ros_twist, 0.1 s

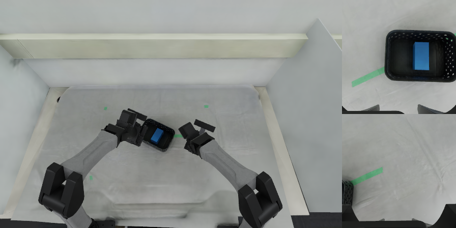R 353 -130 145, 43 -21 -88, -41 -91 2, 46. L 396 175 141, 42 -18 -89, -40 -92 0, 65. Camera 79 -9 986, 49 0 -87, 3 -100 1

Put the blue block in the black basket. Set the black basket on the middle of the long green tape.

right_twist: {linear: {x: 0.000, y: 0.000, z: 0.000}, angular: {x: 0.00, y: 0.00, z: 0.00}}
right_gripper: {position: 0.045}
left_twist: {linear: {x: 0.004, y: -0.003, z: 0.008}, angular: {x: -0.03, y: -0.03, z: 0.02}}
left_gripper: {position: 0.065}
